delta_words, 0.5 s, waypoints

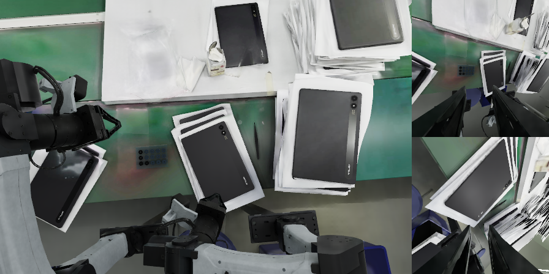R 25 643 -43, 25 82 52, 21 -57 79, 31. L -214 498 124, 33 90 27, 90 -39 20, 46. Camera 766, 0 98 20, 100 0 0

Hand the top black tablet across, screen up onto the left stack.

R right 38 down 72 near 63 tipaway 26 ccw 25 close 1 L right 40 down 15 near 3 tipnear 8 ccw 2 tipright 14 close 1
